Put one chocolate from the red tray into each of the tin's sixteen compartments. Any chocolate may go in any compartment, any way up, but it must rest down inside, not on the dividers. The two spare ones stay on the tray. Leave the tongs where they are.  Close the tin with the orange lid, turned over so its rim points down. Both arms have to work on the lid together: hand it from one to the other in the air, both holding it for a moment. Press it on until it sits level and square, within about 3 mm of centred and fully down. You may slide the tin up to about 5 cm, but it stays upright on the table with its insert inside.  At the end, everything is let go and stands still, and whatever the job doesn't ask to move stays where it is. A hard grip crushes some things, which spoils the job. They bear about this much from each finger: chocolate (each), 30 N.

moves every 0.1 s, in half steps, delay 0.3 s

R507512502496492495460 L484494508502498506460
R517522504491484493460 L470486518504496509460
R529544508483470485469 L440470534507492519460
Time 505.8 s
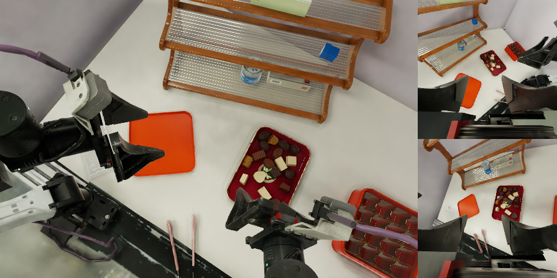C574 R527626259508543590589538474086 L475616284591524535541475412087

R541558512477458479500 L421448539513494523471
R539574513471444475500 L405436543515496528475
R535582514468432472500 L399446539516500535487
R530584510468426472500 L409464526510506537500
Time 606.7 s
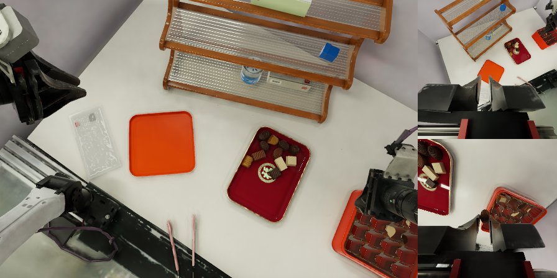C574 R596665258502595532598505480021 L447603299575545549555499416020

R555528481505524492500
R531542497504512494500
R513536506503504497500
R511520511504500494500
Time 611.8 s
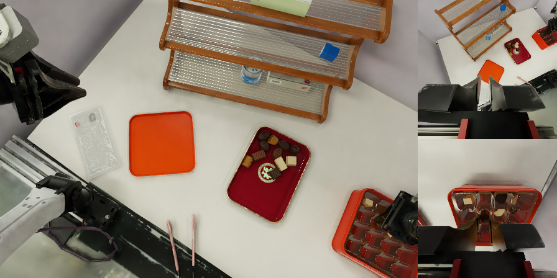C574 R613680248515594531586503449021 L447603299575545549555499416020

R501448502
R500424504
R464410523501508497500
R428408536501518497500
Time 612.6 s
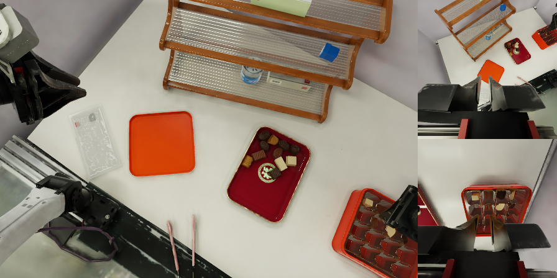C574 R609669251518593532585502447026 L447603299575545549555499416020

R354512561494550502500
R358516561494552500500
R363522566496554500500
R367528571495554498500
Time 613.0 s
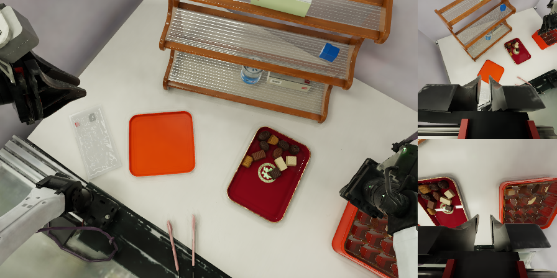C574 R583665265520593531579504439026 L447603299575545549555499416020

R390548555495548498500
R417564541494542496500
R462570517493532494500
R492566507495524493500
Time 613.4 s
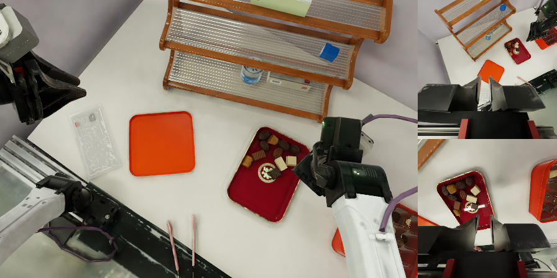C574 R559667277524593527568504426026 L447603299575545549555499416020

R508540505499516492500
R511528502499510492500
R511524496495506493500
R512524491493504494500
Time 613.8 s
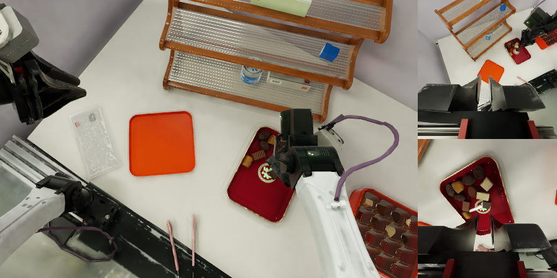C574 R549676280526594523558504419026 L447603299575545549555499416020

R511524489492504495500
R510524487491502493500
R508522488492502495500
R506516489494502496500
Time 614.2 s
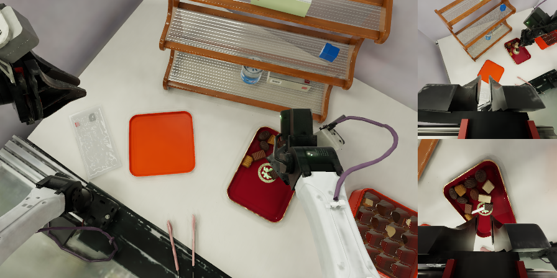C574 R550676282527593524556505417026 L447603299575545549555499416020

R506508493
hold
hold
hold
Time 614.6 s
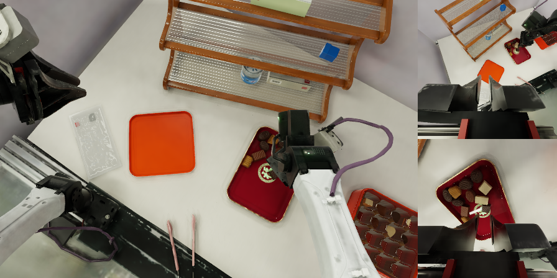C574 R551679280529593521555501417026 L447603299575545549555499416020

hold
R498506507504500500513
R499516515506500500513
R498526511506500500510
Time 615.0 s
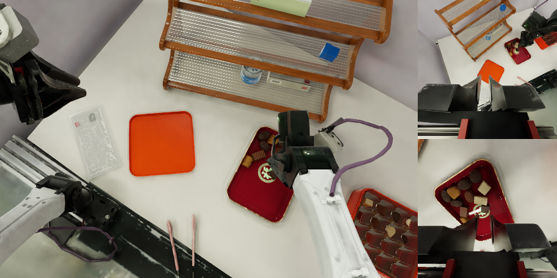C574 R551679280530593521555501416026 L447603299575545549555499416020

R499530509504502500500
R499532503
R501530502
R499526503500500500500
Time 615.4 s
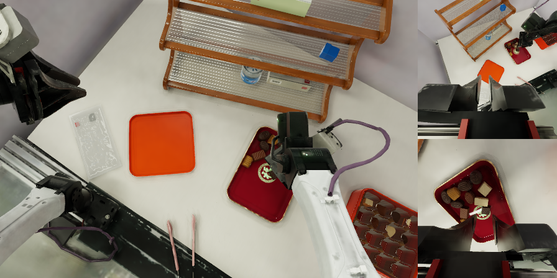C574 R551681281530593522555502416039 L447603299575545549555499416020

R500522504
R500520504
R501520502
R499516498498500501500
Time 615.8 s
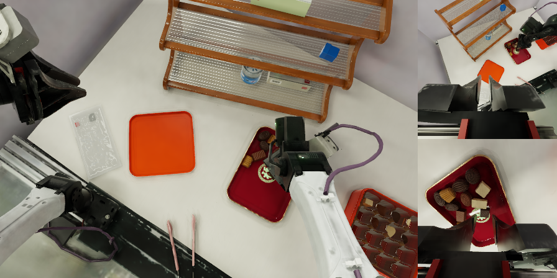C574 R551685280530593521554502416039 L447603299575545549555499416020

R499514498
R500510500
R500506500
R499504503
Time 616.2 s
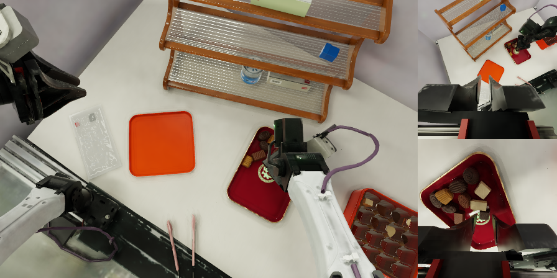C574 R551688280530593521554501416039 L447603299575545549555499416020

R498504501
hold
hold
hold
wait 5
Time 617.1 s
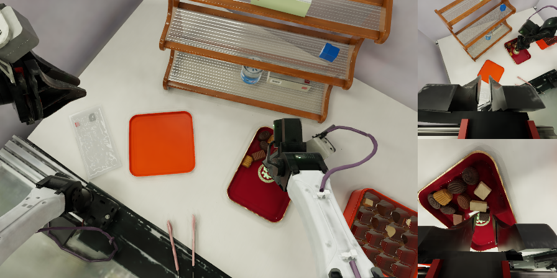C574 R551689280530593520554501416039 L447603299575545549555499416020

R500500500500500500494
R500500500500500500494
R500500500500500500488
R500500500500500500488
R500500500500500500488
R500500500500500500491
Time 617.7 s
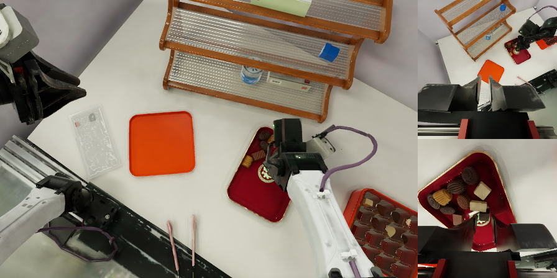C574 R551689280530593520554501416033 L447603299575545549555499416020

R500500500500500500494
R500500500500500500494
R500478500500500500504
R500456500
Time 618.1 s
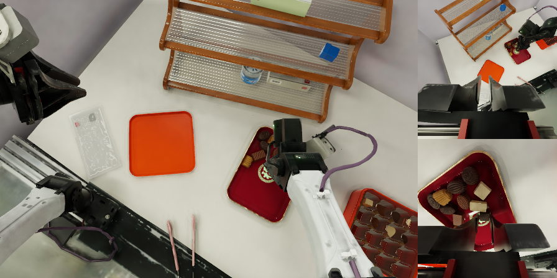C574 R551689280530593520554501416026 L447603299575545549555499416020

R505416496500516500500
R509378496500532500500
R542362486504550500500
R575366462506562498500
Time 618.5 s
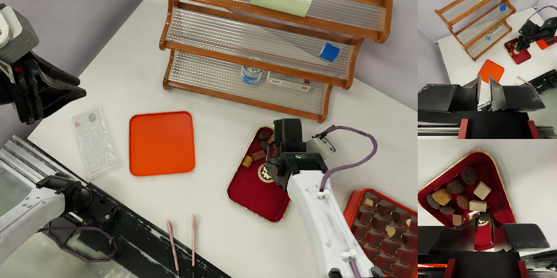C574 R551688279530593519554500416026 L447603299575545549555499416020

R609396428501570497500
R631414413499576496500
R635428416500576496500
R628434421500572496500
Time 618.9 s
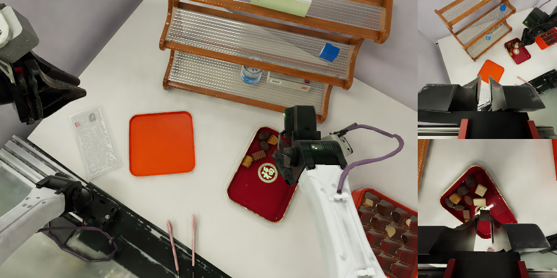C574 R555675279532594514536502407026 L447603299575545549555499416020

R625442424502570495500
R625444424502570495500
R626448426504570494500
R626452428506568493500
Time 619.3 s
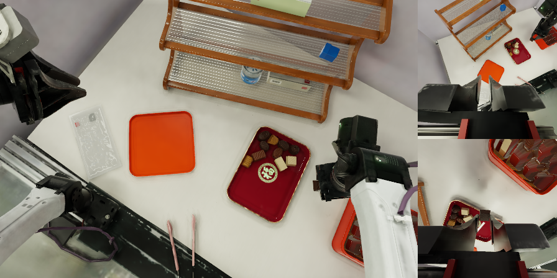C574 R575669267535594498499499400026 L447603299575545549555499416020

R608474437503556492500
R591498446502546493500
R554518466500526496500
R530532482499514496500
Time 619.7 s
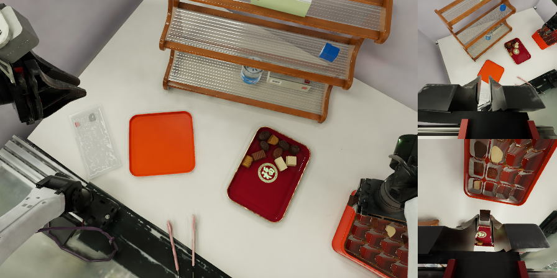C574 R595666256533594487464499407026 L447603299575545549555499416020

R510528492
R505516496
R506502498
R506496498
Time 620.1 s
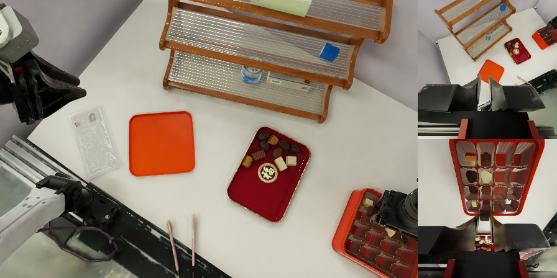C574 R603669250531593482450500414026 L447603299575545549555499416020

R502494495
R502496493
R500496496
R500496496
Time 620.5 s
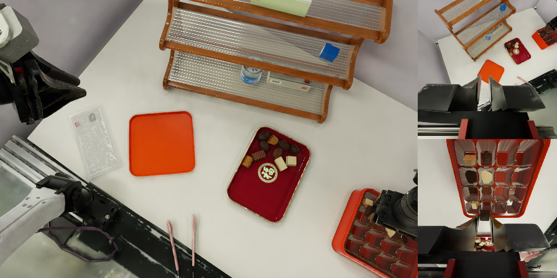C574 R604671251532593482449501414026 L447603299575545549555499416020

R499496498
hold
hold
hold
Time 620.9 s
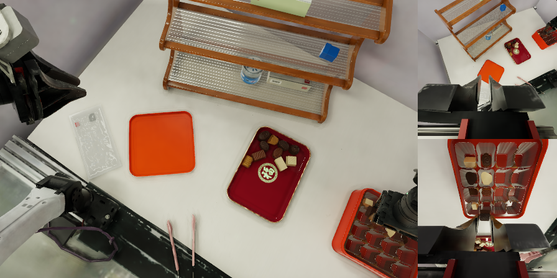C574 R604671250533593482449501414026 L447603299575545549555499416020

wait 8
R505506507506500498500
R509516512509498495500
R505526509507498497500
R500530504
R500524504504498499500
R499522503
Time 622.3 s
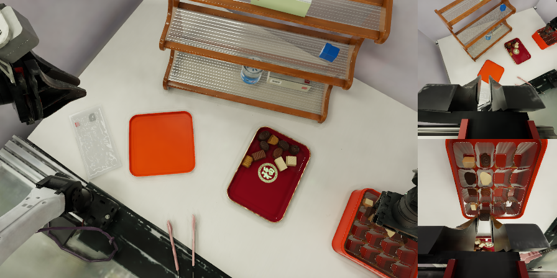C574 R604672250532593481449500414026 L447603299575545549555499416020

R500518504
R499518503
R499514503502498499500
R501510502
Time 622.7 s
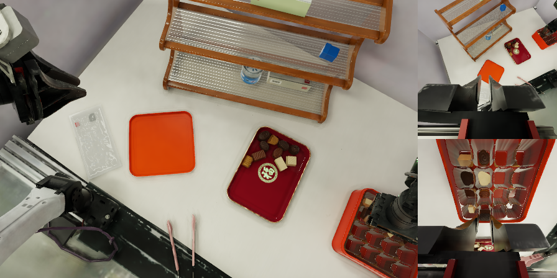C574 R603676249532593481449500414026 L447603299575545549555499416020

R501506502
R501506502
R499506503
R501504502
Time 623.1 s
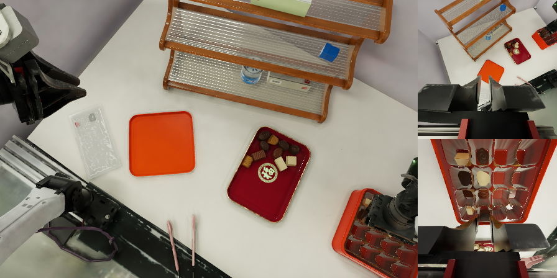C574 R603678249532593481449500414026 L447603299575545549555499416020

R501504502
hold
hold
hold
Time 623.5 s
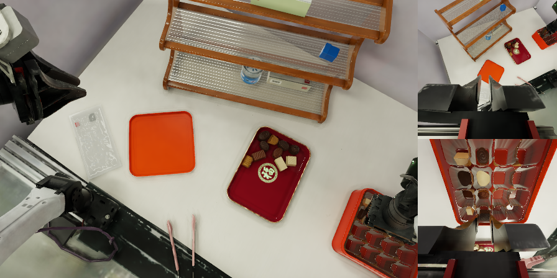C574 R603678249532593481449500414026 L447603299575545549555499416020

hold
hold
hold
hold
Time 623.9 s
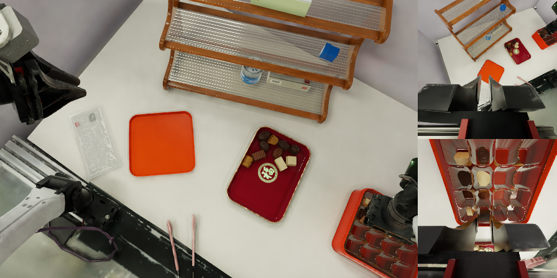C574 R603679249533593481449501414026 L447603299575545549555499416020

hold
hold
hold
R498500501499500503514
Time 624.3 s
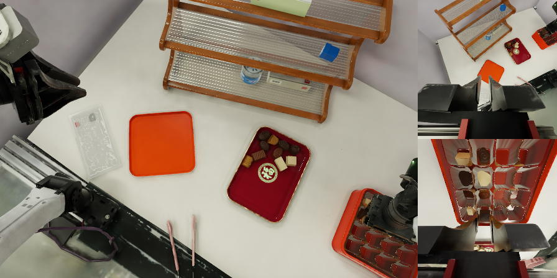C574 R603678249533593482449501414026 L447603299575545549555499416020

R498498501499500503506
R498488501
R499476503501500502495
R500454504
R499432509
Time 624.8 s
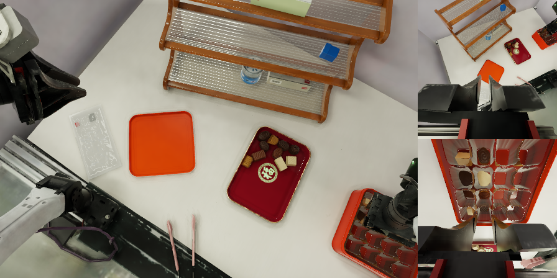C574 R603678249533593482449501414034 L447603299575545549555499416020

R469420531504488505500
R434420547502476512500
R393446567501460519500
R362470581499450526500
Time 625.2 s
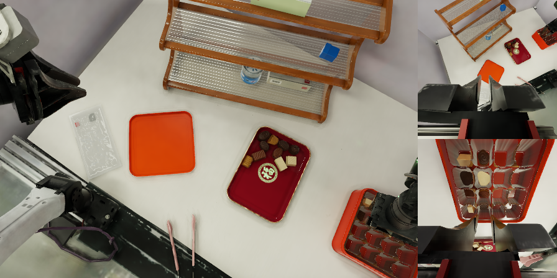C574 R604674249533593481450501414031 L447603299575545549555499416020

R353494585499446530500
R353506587498446533500
R359518589496446534500
R356524588494446534500
